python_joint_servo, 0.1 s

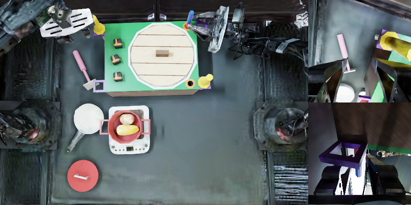R joints -64 23 36 -50 -80 24, 340 -123 170, 24 96 15, -97 24 1, 22. L joints 53 -1 12 3 74 -56, 289 256 174, 9 0 -100, 28 -96 2, 43. Camera -1 0 851, 11 1 -99, 0 -100 -1
right.servo_j([-1.122, 0.402, 0.629, -0.872, -1.388, 0.424])
right.gripper.move(0.022)
left.servo_j([0.927, -0.010, 0.210, 0.056, 1.297, -0.973])
left.gripper.move(0.043)

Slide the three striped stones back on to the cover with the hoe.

right.servo_j([-1.179, 0.370, 0.689, -0.910, -1.433, 0.409])
right.gripper.move(0.023)
left.servo_j([1.147, 0.068, 0.306, -0.183, 1.335, -0.842])
left.gripper.move(0.045)
